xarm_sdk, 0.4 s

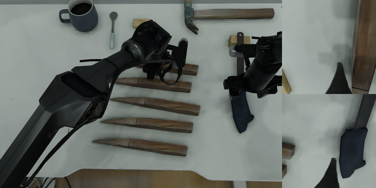R 335 -256 82, 0 1 -100, 6 -100 -1, 70. L 467 -15 24, 23 -2 -97, -95 19 -23, 50. Camera -5 0 842, 41 3 -91, 0 -100 -3
right.set_servo_cartesian([334.8, -256.1, 81.9, -179.5, -0.1, 3.7])
right.set_gripper_position(597)
left.set_servo_cartesian([466.9, -15.4, 24.4, -166.6, 1.7, -101.0])
left.set_gripper_position(425)

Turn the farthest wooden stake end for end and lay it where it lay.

right.set_servo_cartesian([335.0, -256.2, 81.8, -179.5, -0.1, 3.6])
left.set_servo_cartesian([468.3, -12.9, 24.4, -166.7, 1.4, -100.4])
left.set_gripper_position(417)
